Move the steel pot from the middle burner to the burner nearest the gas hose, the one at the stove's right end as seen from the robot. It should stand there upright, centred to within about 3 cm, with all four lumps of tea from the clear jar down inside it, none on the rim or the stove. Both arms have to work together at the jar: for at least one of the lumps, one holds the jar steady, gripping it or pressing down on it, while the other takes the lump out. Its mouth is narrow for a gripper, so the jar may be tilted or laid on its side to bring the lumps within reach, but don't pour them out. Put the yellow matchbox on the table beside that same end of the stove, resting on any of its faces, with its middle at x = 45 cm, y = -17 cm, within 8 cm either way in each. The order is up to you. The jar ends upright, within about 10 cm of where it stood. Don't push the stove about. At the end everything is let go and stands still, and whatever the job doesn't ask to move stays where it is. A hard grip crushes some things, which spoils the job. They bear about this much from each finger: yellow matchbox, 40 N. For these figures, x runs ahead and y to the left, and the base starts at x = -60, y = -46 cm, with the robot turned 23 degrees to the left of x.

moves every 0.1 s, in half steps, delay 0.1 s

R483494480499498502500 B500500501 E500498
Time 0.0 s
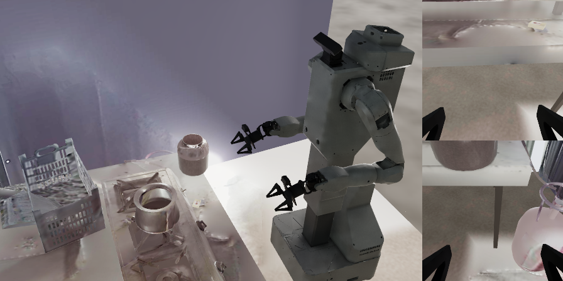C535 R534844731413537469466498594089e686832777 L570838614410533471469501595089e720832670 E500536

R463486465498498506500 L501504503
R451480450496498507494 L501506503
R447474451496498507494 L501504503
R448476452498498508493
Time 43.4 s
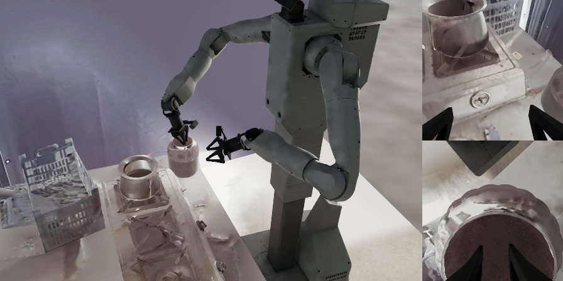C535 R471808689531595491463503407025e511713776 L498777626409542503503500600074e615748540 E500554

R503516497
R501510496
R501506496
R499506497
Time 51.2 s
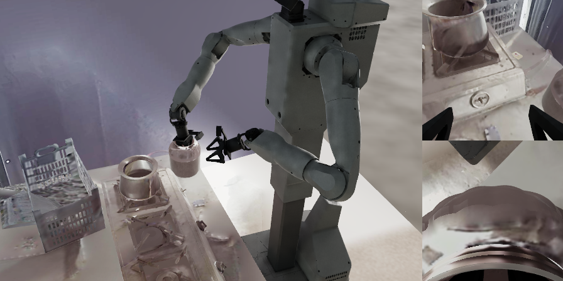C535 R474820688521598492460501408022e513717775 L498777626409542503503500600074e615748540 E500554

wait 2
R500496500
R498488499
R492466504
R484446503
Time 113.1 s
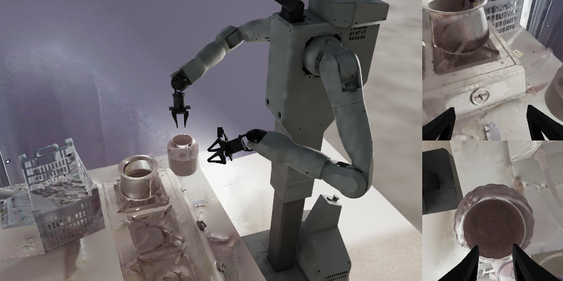C535 R467787692506594466401501485033e532716793 L499779626409542502503500600069e639762564 E500554

R511522525
R504522512 Le507506511
R499522504 Le507506511
R497522501 L501504503
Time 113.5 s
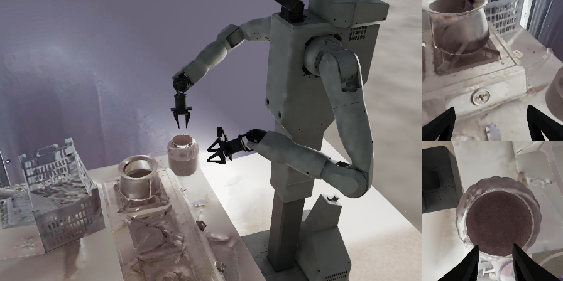C535 R468790696506594466401501485033e534715795 L499779625409542502503501600069e639763565 E500554

R502522501 L501504503
R503522499
R500520500
R498518499
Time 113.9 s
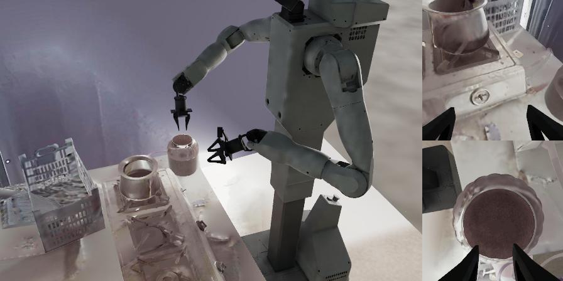C535 R468793696506594466401501486033e534716794 L499779626409542502503500600069e640763566 E500554

R501514498
R501510498
R501506498
R500504500
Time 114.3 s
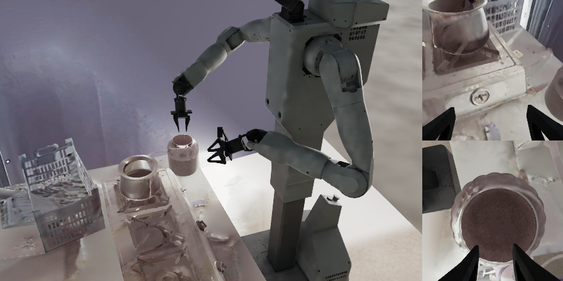C535 R468795696506594466401501486033e534717794 L499779626409542502503500600069e640763566 E500554

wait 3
R501506498504486501492
R501508496508470503492
R503510492509464503500
R488498485508464507500
R485494489508464507500
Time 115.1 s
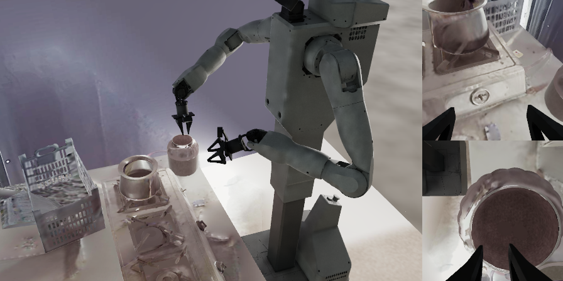C535 R471799696512596474406502466025e532719791 L499779626409542502503500600069e640763566 E500554

R489498490508464507500
R495504490509462505500
R497504491509462505500
R493502489509462505500
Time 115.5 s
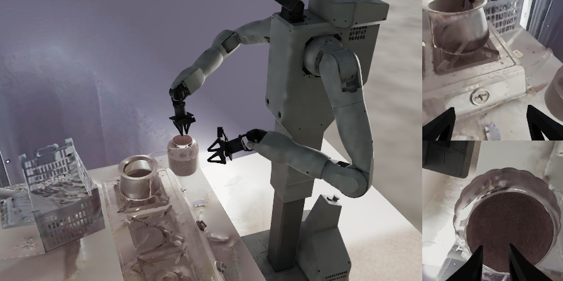C535 R470800695513598484418502442025e527720788 L499779626409542502503500600069e640763566 E500554

R493502489509462505500
R492504491509462505500
R495506490509462505500
R496508492511462506500
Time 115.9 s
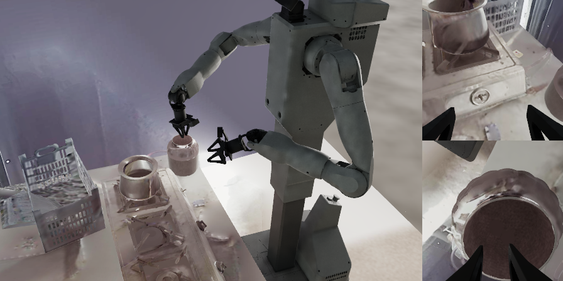C535 R470801694514599494438504422025e524721783 L499779626409542502503500600069e640763566 E500554

R496510492513464504500
R496512492511470504500
R494512492509474505500
R497514497509482505500
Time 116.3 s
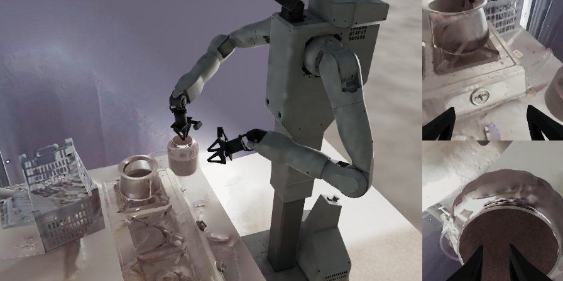C535 R470804694511599505458509410025e521723780 L499779626409542502503500600069e640763566 E500554

R497516501509488503500
R499520502508494503500
R497518501507498504500
R497516501505500504500
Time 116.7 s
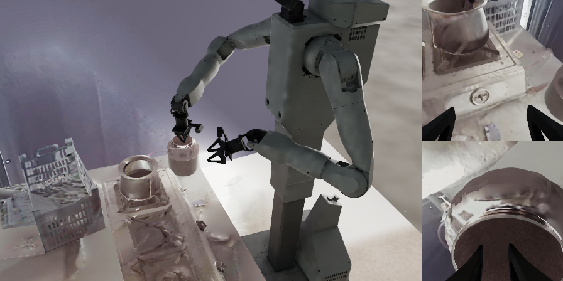C535 R470808694507599512465514407025e520724777 L499779626409542502503500600069e640763566 E500554

R499516502
R501516504504502501500
R500516506506502502500
R501516503506500502500
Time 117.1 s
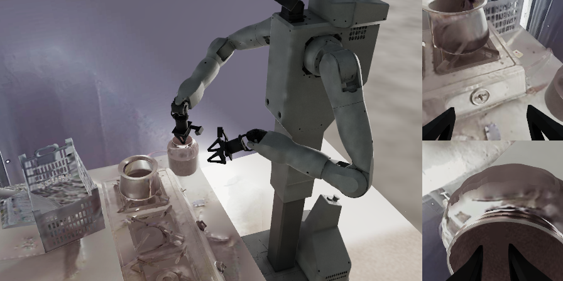C535 R469810695506599515465516408025e520725776 L499779626409542502503500600069e640763566 E500554

R501512498
R501506498
hold
hold
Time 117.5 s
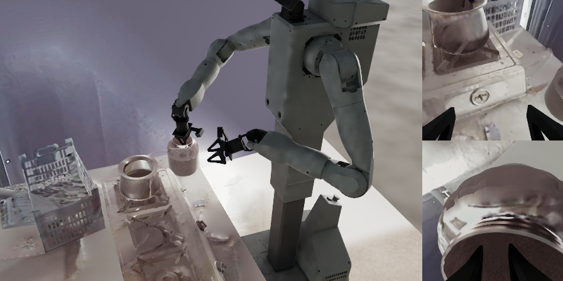C535 R469812695505599517465517408025e520726775 L499779626409542502503500600069e640763566 E500554

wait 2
R497506503
R496512505
R498518506
R501514503
R503508499
R503506497
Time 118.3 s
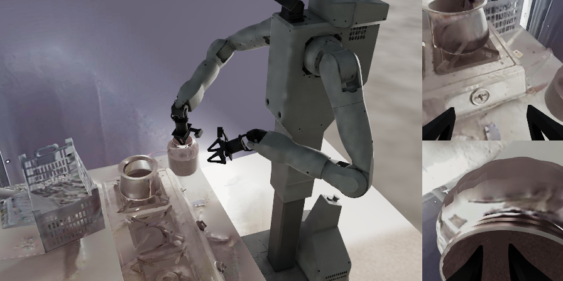C535 R468813696505598517464518408025e520726775 L499779626409542502503500600069e640763566 E500554

R503504497
R503504499
R502504501
R502504501
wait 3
R500508500
R502514501
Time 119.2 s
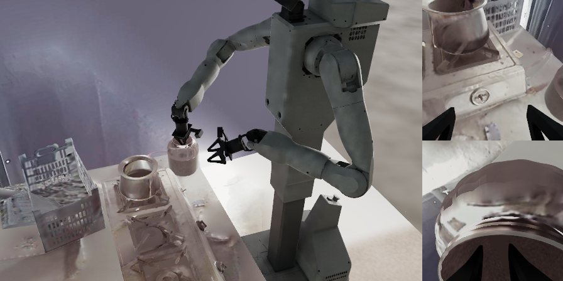C535 R469814696505598517464517408025e520727775 L499779626409542502503500600069e640763566 E500554

R502516501
R502512501
R500506500
hold
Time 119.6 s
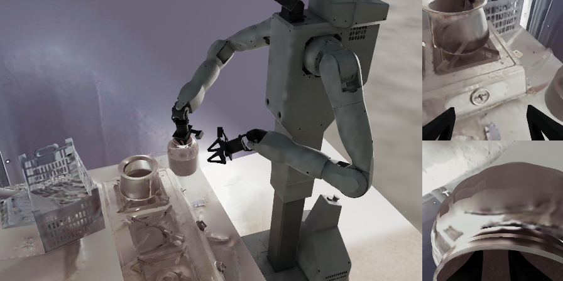C535 R469815696505598517464518408025e520727775 L499779626409542502503500600069e640763566 E500554

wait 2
R499510502
R499516502500502500500
R503518503500506500500
R506516502503508499500
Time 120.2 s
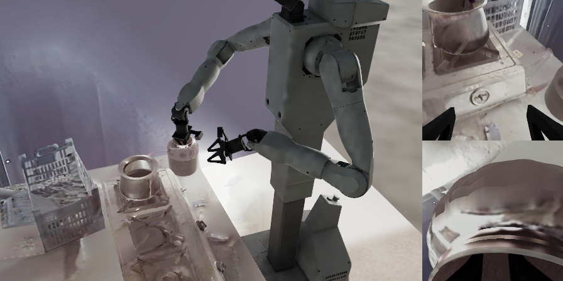C535 R469817696505598517464517408025e520728774 L499779626409542502503500600069e640763566 E500554

R507514504503508499500
R504514506503508499500
R506514508
R506516508501502498500
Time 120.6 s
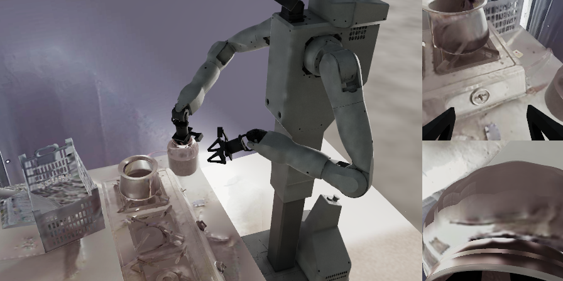C535 R469818696505598517460517410025e520728774 L499779626409542502503500600069e640763566 E500554

R508516509499492497500
R509518511496484499500
R509518511496484499500
R513518513501488498500
